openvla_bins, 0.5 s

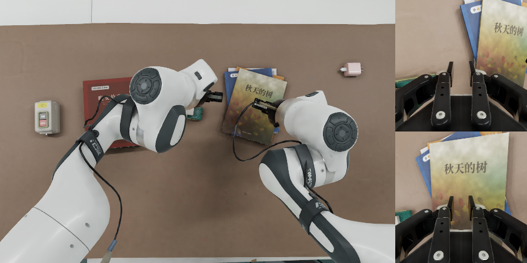R 201 -79 785, -17 -25 95, 92 31 25, 26. L 38 -108 786, 40 -7 91, 91 17 -38, 26. Camera 861, 0 -11 -99

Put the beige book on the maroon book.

163 129 142 121 138 137 76 167 125 143 134 111 133 76
